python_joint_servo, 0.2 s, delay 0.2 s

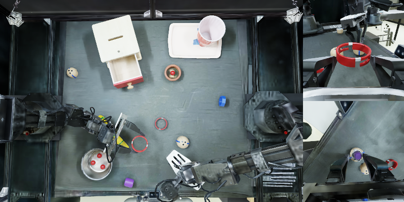R joints 24 13 21 7 42 -23, -191 -96 46, -17 18 -97, 73 69 0, 43. L joints -1 14 58 25 -67 -7, -95 51 103, -42 -90 -14, -91 42 0, 56. Camera 3 -6 849, 8 1 -100, 0 -100 -1
right.servo_j([0.426, 0.222, 0.374, 0.124, 0.727, -0.399])
right.gripper.move(0.043)
left.servo_j([-0.023, 0.245, 1.007, 0.444, -1.169, -0.130])
left.gripper.move(0.056)

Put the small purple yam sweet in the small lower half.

right.servo_j([0.425, 0.217, 0.373, 0.123, 0.730, -0.399])
right.gripper.move(0.042)
left.gripper.move(0.016)
